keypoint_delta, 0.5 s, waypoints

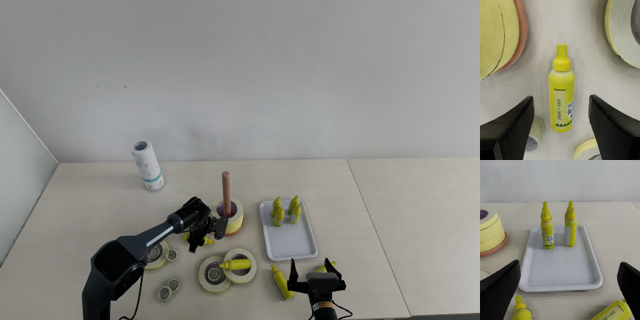R 231 801 283, -1 27 96, 100 0 1, 100. L -126 892 415, -5 99 12, -22 10 -97, 55. Camera 963, 1 75 66, 100 -2 0

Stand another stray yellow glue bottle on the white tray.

R500500500 L492550516512495467514511476
